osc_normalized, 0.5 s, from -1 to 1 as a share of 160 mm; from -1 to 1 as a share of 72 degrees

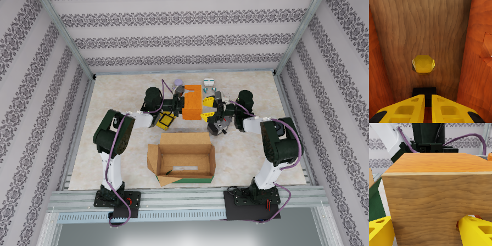R 341 -80 205, 5 100 -1, 100 -5 -1, 58. L 358 -35 209, -7 -100 2, -1 2 100, 6. Camera -151 2 956, 49 0 -87, -2 -100 -1

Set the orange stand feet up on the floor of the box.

[0.000, 0.000, -0.003, -0.001, 0.003, 0.000, 0.65, 0.001, -0.010, -0.006, 0.001, 0.003, -0.003, 0.86]
